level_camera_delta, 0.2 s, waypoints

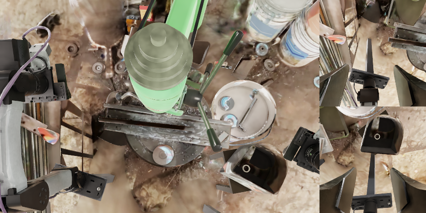R 422 764 56, 16 90 40, 91 2 -41, 58. L -318 706 229, 4 93 37, 100 -6 6, 75. Camera 965, 0 96 26, 100 0 0

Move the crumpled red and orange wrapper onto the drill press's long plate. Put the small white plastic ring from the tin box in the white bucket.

R511533504505511497499 L477517494499482501501
